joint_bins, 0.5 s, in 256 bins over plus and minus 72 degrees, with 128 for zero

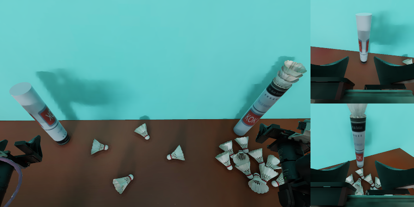R joints -18 81 40 41 1 -1, 424 -451 241, 95 -32 0, -32 -95 2, 87. L joints 11 65 31 34 1 1, 383 381 247, 99 17 0, 17 -99 -3, 87. Camera 150 0 703, 64 -5 -77, -3 -100 4

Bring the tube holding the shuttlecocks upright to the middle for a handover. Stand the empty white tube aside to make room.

128 139 134 132 125 128 255 127 141 131 139 128 128 255
